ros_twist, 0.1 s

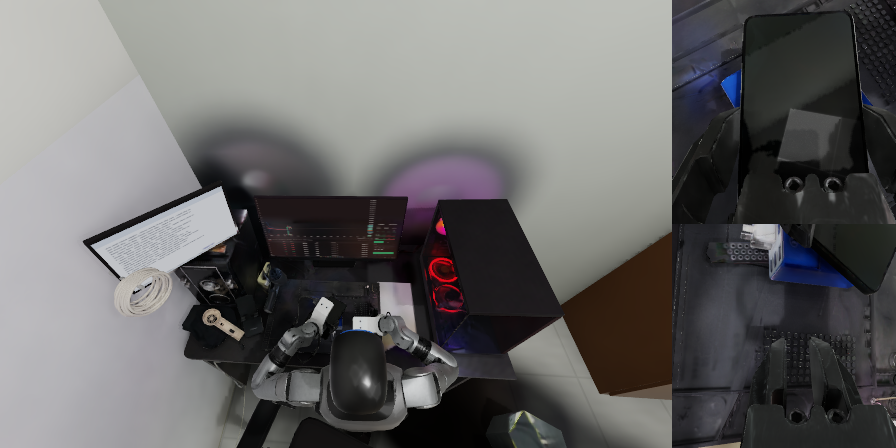R 239 -14 84, 28 62 -74, 94 -1 35, 15. L 267 104 77, 62 -37 -69, -50 -87 1, 78. Camera -114 37 1086, 64 4 -77, 3 -100 -3

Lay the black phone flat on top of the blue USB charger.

right_twist: {linear: {x: 0.000, y: 0.000, z: 0.000}, angular: {x: 0.00, y: 0.00, z: 0.00}}
right_gripper: {position: 0.015}
left_twist: {linear: {x: -0.001, y: -0.001, z: 0.003}, angular: {x: 0.00, y: 0.00, z: 0.00}}
left_gripper: {position: 0.065}
